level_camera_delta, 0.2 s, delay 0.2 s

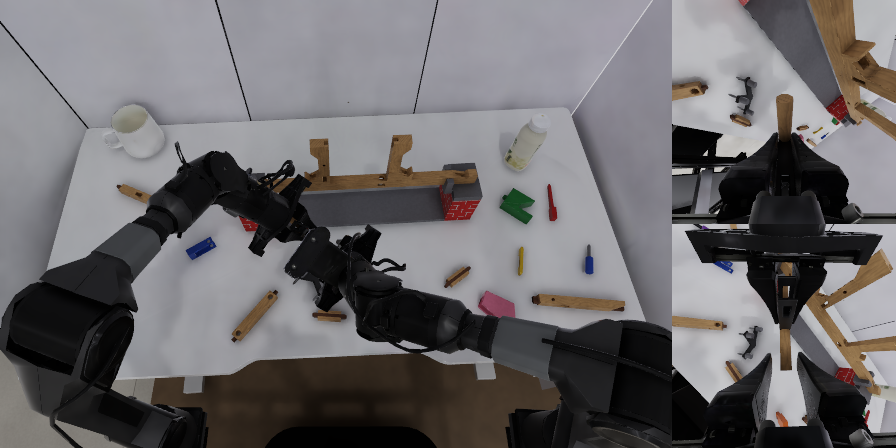R -11 657 268, -24 75 61, 57 -40 72, 31. L -63 669 319, 55 83 1, 57 -39 72, 16. Camera 834, -2 90 44, 100 2 0

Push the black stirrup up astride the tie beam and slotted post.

R497513511500501500499 L500500500500500500484
